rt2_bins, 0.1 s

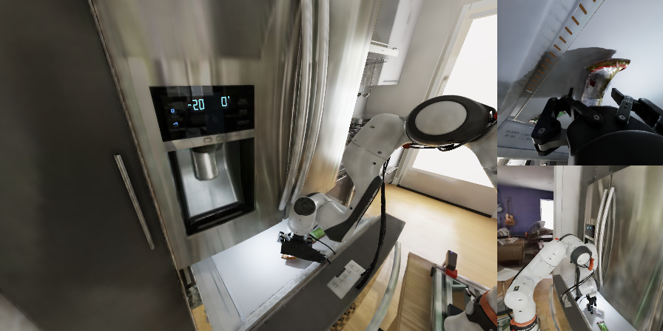R 543 32 -171, 21 -24 -95, 84 54 5, 84. Camera 265 549 514, 67 -61 -41, -68 -73 -3

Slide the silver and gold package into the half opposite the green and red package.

0 129 128 128 127 128 128 0
